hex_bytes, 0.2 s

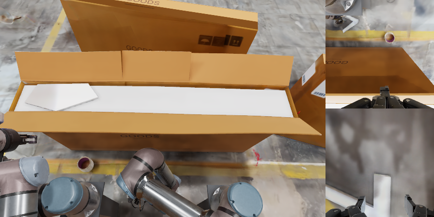R -162 1510 204, -31 94 15, -41 0 -91, 67. L -491 717 290, 1 91 42, -100 0 2, 1. Camera 1567, 1 86 51, 100 -1 0

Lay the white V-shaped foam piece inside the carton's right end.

8248038928008008003AA800800800800800800FE9
